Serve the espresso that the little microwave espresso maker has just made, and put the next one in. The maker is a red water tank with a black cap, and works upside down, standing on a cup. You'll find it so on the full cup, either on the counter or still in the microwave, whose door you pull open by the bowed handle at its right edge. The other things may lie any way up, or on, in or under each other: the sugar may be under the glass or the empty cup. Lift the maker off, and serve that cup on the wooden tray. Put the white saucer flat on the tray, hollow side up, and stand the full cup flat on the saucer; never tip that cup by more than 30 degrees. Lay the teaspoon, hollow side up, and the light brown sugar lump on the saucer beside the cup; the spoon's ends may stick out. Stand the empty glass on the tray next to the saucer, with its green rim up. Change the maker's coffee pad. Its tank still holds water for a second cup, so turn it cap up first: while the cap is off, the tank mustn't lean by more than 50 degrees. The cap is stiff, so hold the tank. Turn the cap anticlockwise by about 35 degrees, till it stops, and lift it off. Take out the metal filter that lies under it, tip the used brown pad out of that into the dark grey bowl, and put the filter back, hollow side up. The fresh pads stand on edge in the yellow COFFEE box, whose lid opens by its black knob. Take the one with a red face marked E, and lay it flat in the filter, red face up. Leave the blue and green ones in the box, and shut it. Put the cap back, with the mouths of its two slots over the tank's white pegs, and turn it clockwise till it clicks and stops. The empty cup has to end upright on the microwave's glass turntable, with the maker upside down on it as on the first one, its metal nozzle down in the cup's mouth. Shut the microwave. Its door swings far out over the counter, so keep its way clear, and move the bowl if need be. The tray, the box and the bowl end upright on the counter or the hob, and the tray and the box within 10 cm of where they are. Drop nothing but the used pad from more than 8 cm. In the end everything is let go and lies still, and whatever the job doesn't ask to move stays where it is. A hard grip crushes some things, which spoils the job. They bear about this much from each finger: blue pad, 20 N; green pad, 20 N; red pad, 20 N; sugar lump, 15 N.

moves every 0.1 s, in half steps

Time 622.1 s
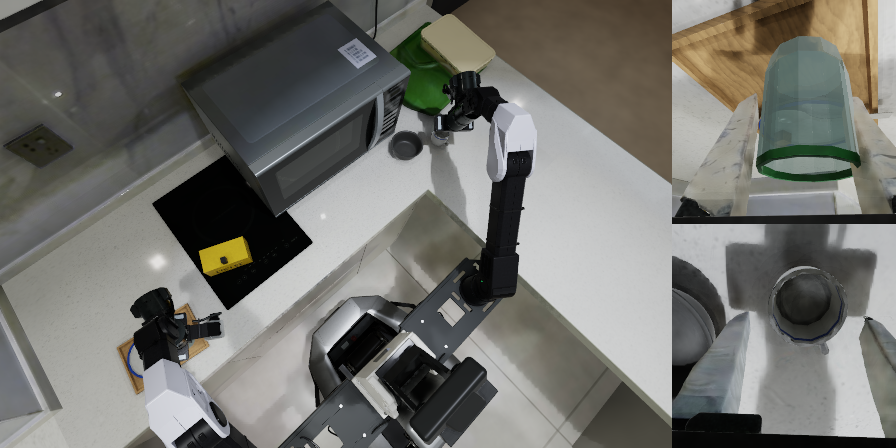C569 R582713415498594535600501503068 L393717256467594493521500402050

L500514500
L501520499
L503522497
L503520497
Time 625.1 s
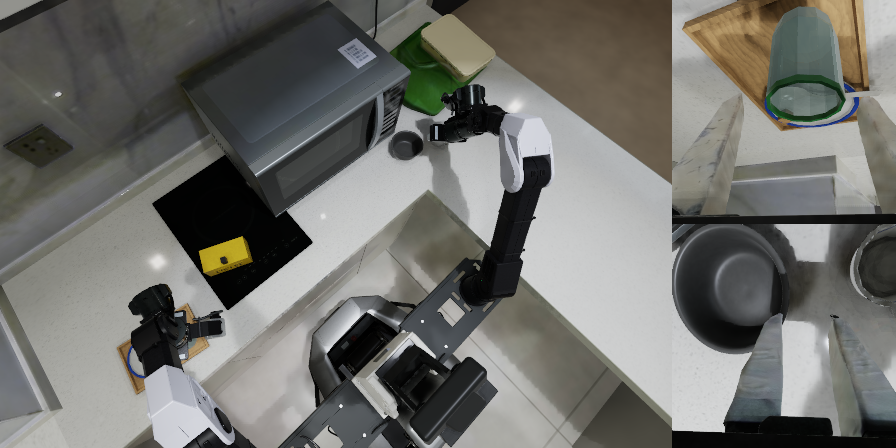C569 R571710405472587540596525513030 L396708257466594494520501402067

R485508490504496511500
R491508498505498507500
R490508505503496508500
R490514502502496510500
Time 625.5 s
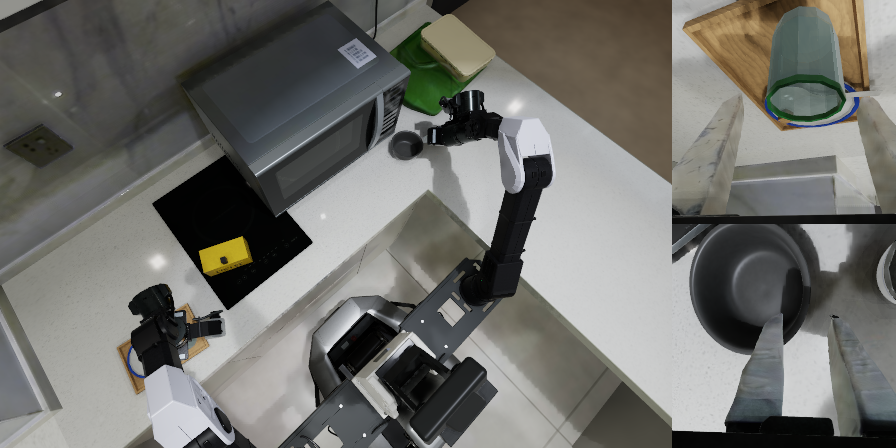C569 R568711404464584542593531517030 L396708257466594494520501402067

R493514505503498508500
R496516502502498507500
R495518503500498506500
R495518503500498506500
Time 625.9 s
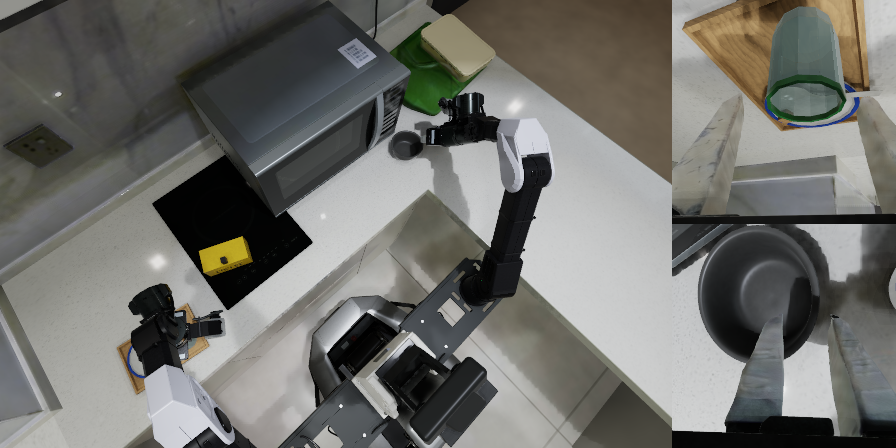C569 R566713406460581543592535520030 L396708257466594494520501402067

R499514501
R503510500
R503504500
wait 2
R496514504
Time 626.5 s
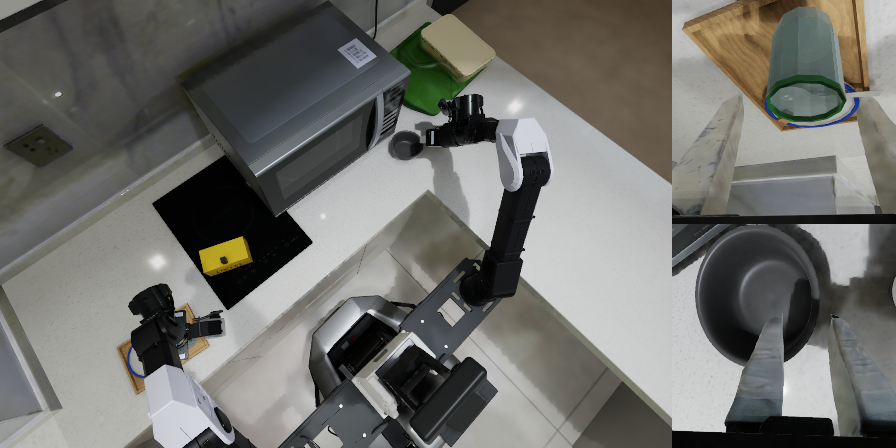C569 R566714406459580543591536520030 L396708257466594494520501402067

R492524509
R493522505
R495522503
R492520506
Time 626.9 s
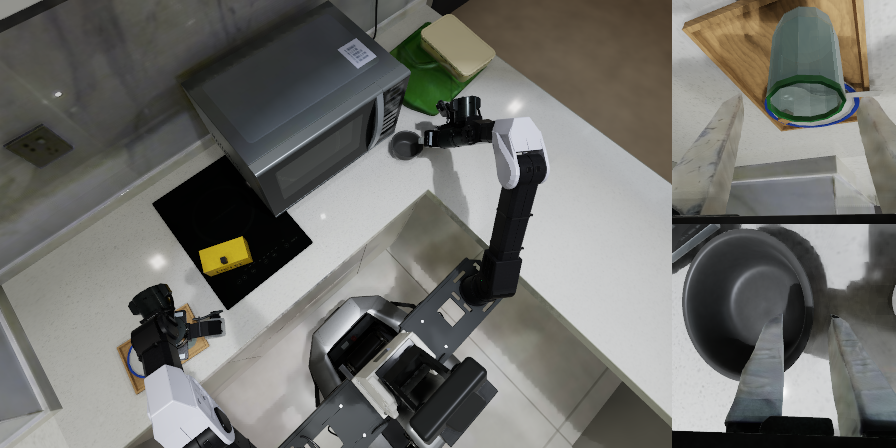C569 R566718407459580544591536520030 L396708257466594494520501402067

R490520505
R490520505
R490516505
R492516503
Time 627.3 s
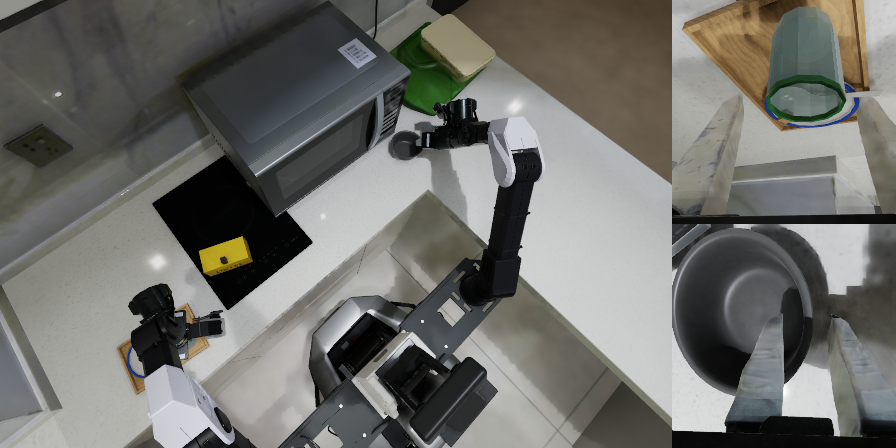C569 R565721408459580543591537519030 L396708257466594494520501402067

R492514506
R493510505
R495506503500500500470
R496502502500500500470
